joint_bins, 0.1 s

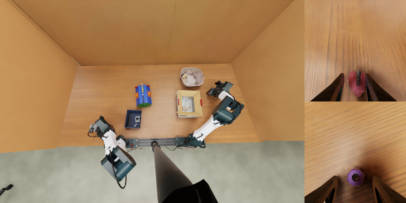R joints -36 126 81 -12 -9 -13, 432 -540 14, 53 -20 -83, -36 -93 -1, 49. L joints 42 56 11 -13 -31 -27, 93 449 32, -1 68 -73, 98 -14 -14, 28. Camera 19 35 896, 35 -1 -94, -2 -100 0

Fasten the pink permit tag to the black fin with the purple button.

128 128 129 128 128 128 136 128 128 128 128 128 128 77
